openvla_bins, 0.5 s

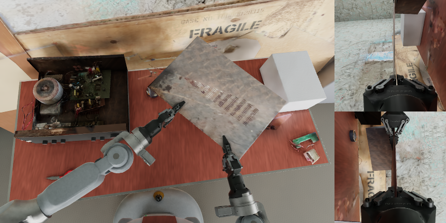R 195 93 753, -21 -94 28, 6 -30 -95, 4. L 60 -31 780, 75 -61 26, -8 31 95, 4. Camera 936, 4 -34 -94

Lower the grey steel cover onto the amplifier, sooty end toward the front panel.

87 100 100 142 112 107 0 77 111 85 143 114 107 0
